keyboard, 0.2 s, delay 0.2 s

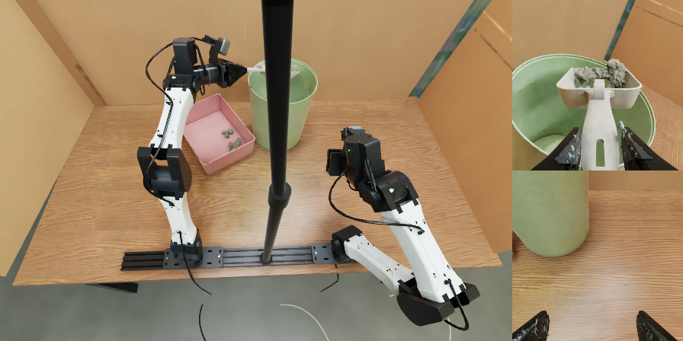R 245 600 420, -2 58 81, 100 0 2, 50. L -44 511 680, 87 18 45, 48 -32 -81, 21. Camera 909, 0 86 52, 100 0 0

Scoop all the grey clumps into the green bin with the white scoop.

L> k19 q4 l10 x21
